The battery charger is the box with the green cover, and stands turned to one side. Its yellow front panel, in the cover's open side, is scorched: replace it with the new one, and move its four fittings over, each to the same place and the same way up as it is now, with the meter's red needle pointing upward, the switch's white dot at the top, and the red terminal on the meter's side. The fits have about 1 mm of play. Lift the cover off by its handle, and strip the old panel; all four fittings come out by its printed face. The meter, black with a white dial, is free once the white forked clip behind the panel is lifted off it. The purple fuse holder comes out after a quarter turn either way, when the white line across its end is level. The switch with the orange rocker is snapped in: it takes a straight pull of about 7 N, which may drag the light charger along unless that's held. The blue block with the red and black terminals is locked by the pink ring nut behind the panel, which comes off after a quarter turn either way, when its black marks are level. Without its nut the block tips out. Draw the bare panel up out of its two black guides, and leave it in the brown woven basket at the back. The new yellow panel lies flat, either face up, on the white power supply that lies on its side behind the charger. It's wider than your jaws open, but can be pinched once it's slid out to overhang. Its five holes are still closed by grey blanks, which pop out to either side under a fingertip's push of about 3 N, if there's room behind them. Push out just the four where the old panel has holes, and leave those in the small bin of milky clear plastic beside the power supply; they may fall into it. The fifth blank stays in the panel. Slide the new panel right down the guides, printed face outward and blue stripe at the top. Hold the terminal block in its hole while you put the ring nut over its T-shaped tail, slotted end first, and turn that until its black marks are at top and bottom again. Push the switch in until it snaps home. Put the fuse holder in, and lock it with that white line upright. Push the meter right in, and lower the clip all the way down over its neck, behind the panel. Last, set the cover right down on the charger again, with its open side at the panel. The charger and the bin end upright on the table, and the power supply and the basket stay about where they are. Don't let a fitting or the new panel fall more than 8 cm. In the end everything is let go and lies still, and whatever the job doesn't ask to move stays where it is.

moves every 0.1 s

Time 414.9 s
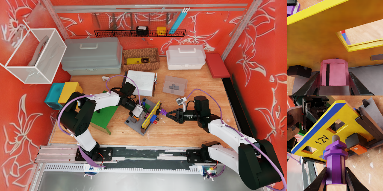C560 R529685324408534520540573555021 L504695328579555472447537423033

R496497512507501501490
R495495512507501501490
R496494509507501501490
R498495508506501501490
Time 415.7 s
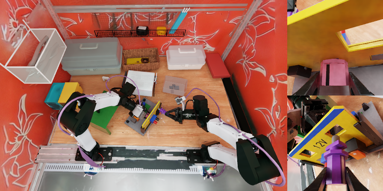C560 R528685326408533521539572557021 L504695328579555472447537423033

R499496506505501501490
R499496506505501501490
R499496506505501500490
R500497505504501500490
R500497504504501500490
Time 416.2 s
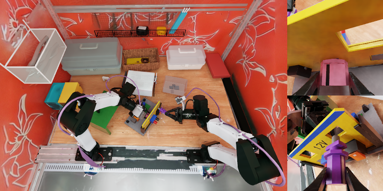C560 R528685326408533521539572557021 L504695328579555472447537423033

R500497504504500500490
R500497504504500500490
R500497504504500500490
R499497504503500500490
R499497504503500500490
R499497504504500500490
R500497504504500500490
R500497504504500500490
R498497505505500500490
R496497506506500500490
R494497507506500501490
R493496509506501501490
R494496509505501501490
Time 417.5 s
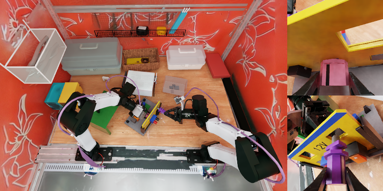C560 R526685327408532521538571559021 L504695328579555472447537423033

R494496509504502501490
R495496509504502501490
R494496510504502501490
R496495509504502501490
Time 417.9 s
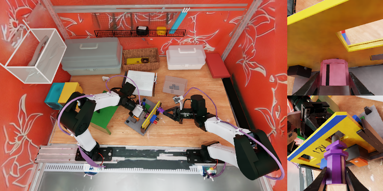C560 R525685328408532521538572559021 L504695328579555472447537423033

R497495508504502501490
R498494507505502501490
R499494507505502501490
R499495506504501501490
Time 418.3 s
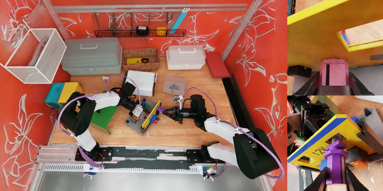C560 R524685328408532522538571559021 L504695328579555472447537423033

R499496506504501501490
R499496505504501500490
R499496505504501500490
R499495505504501501490
R499495505504501501490
R499495505504501501490
R499496505504501500490
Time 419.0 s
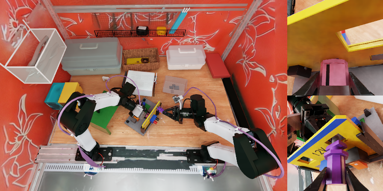C560 R524685328408532522538571559021 L504695328579555472447537423033

R499496505504501500490
R499496504503501500490
R500496504503501500490
R499496504503501501490
R499496504503501501490
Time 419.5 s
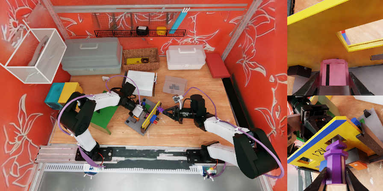C560 R524685329408531522539571559021 L504695328579555472447537423033

R499496504503501501490
R500497503
R500498503
R500499502
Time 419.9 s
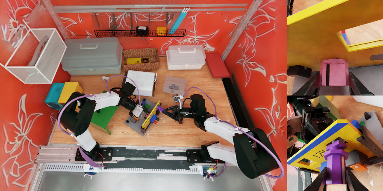C560 R524684329408531523538570560021 L504695328579555472447537423033

R500499502
hold
hold
hold
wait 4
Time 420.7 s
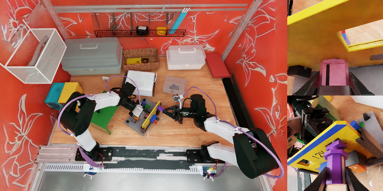C560 R524684330408531524539570560021 L504695328579555472447537423033

hold
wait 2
R499500499
R498502499499499500490
R497502500
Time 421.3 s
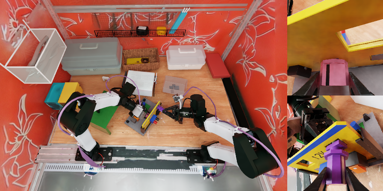C560 R524684330408530524539569561021 L504695328579555472447537423033

R497502500
R497502500
R497501500
R497501501499501500490
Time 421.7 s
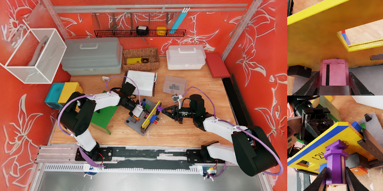C560 R523685330408530523538569561021 L504695328579555472447537423033

R497501502
R495497506
R493493509501500501490
R493493510
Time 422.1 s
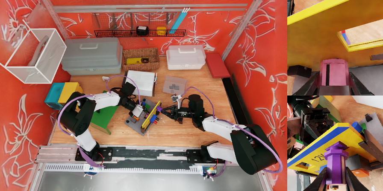C560 R522685330408530523538570561021 L504695328579555472447537423033

R493493511501499500490
R493492511
R493492511500499500490
R494493509
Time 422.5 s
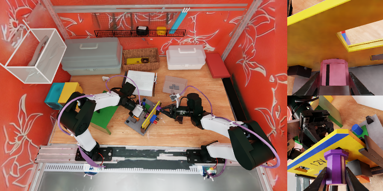C560 R520685332407530522537570561021 L504695329579555472448537423033

R496493507
R496492507
R497492507
R497492507
R497492507
R497492507
R497492507
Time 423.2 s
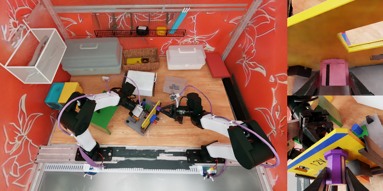C560 R520685332407530522537570560021 L504695329579555472448537423033

R497492507
R497492507
R497492507
R497492506
R497492506
R498490506509499493490
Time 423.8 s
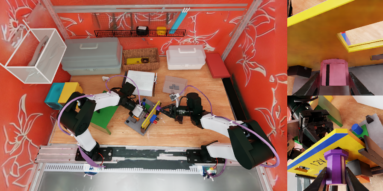C560 R520685332407531522537571560021 L504695329579555472448537423033

R499487506517497485490
R500489506527497477490
R501490505535498472490
R504496504540498471490
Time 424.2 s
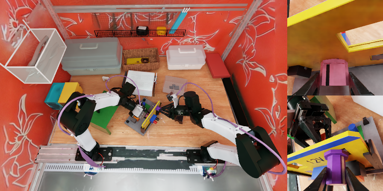C560 R520685331414544526547550573021 L504695329579555472448537423033

R506502503541499470490
R507499506543500471490
R506497508544500472490
R508497507545500473490
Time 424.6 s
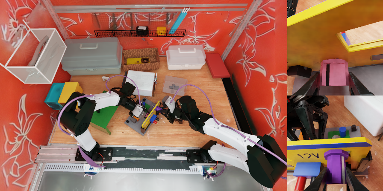C560 R520685331427553543554505584021 L504695329579555472448537423033

R510497508545500473490
R511497508545501473490
R511496508544501473490
R511498508543502472490
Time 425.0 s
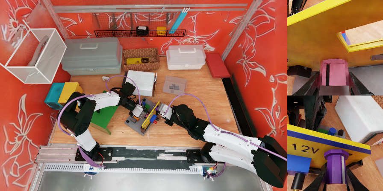C560 R520685331438548562547459579021 L504695328579555472447537423033

R511501508541503471490
R510501508531503478490
R510500508520503484490
R510498508510503492490
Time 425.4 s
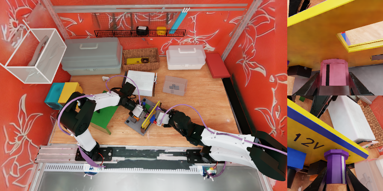C560 R520685331444540573536433565021 L504695329579555472447537423033

R508498506506503497490
R508498506505504498490
R508498506505504498490
R508498506504504498490
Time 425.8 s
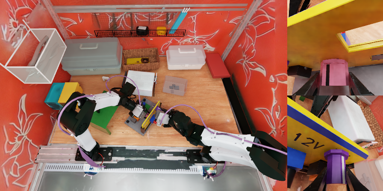C560 R520685331444540573536432564021 L504695329579555472447537423033

R508498506504504498490
R508498506504504498490
R508498506504504498490
R508498506504504498490
R508498506504504498490
R507498506504504498490
R507498505503503499490
